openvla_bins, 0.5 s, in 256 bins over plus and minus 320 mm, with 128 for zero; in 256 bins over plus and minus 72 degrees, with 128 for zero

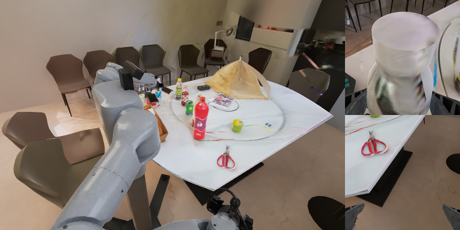R 221 337 617, 47 13 87, 80 37 -48, 82. L -127 -250 1515, 19 3 98, 97 14 -19, 56. Camera 795, 0 -82 -57

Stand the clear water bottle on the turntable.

128 128 128 128 128 128 253 149 135 118 128 143 139 48
